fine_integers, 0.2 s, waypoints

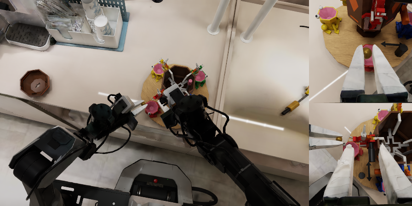R 383 25 230, 57 51 -64, 69 -72 4, 32. L 379 105 136, 67 -62 -40, -67 -74 3, 15. Camera 164 24 935, 27 5 -96, 17 -99 0
38341,2452,22963,-24155,-10004,-11471,3164,37930,10546,13598,21851,-8141,14082,1493

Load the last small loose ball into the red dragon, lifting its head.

38337,2451,22937,-24129,-10036,-11463,3180,38228,8509,15606,20519,-8581,14791,0
